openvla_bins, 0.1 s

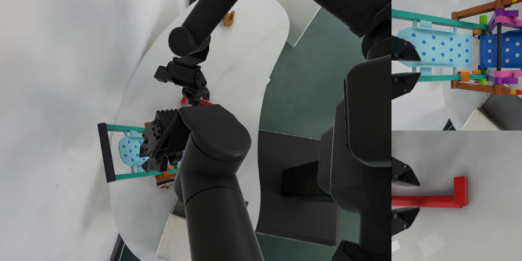R 32 -110 983, 26 29 92, 39 -90 17, 35. L -118 70 622, -41 32 86, 25 94 -23, 19. Camera 963, 0 -24 -97

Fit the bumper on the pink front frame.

128 128 130 128 128 128 85 128 128 128 128 128 128 46
